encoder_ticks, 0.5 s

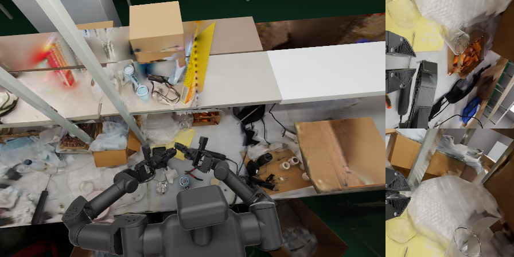R joints -10 -20 36 -109 -80 22 -28, 469 87 151, 64 64 -42, 16 -65 -75, 10. L joints -28 68 -63 -115 86 4 -1, 438 114 142, 58 -70 -42, -48 -71 52, 20. Camera 51 12 1289, 42 -2 -91, -9 -100 -2
1935,1825,2462,805,1135,2299,1724,10,1734,2824,1326,744,3025,2090,2038,20

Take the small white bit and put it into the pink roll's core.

1934,1825,2463,805,1135,2298,1724,0,1718,2778,1324,778,3016,2107,2047,19
